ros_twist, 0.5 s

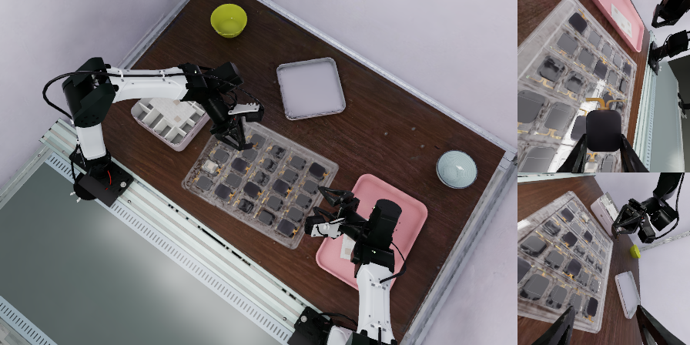R 258 -174 153, 15 90 -40, 58 24 78, 64. L 273 91 110, -20 -77 -60, -68 -33 65, 33. Camera -17 -179 1175, 23 16 -96, 58 -81 0

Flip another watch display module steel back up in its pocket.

right_twist: {linear: {x: 0.011, y: 0.103, z: 0.011}, angular: {x: 0.31, y: -0.46, z: 0.33}}
right_gripper: {position: 0.064}
left_twist: {linear: {x: -0.013, y: -0.048, z: 0.032}, angular: {x: -0.35, y: 0.54, z: 0.27}}
left_gripper: {position: 0.026}
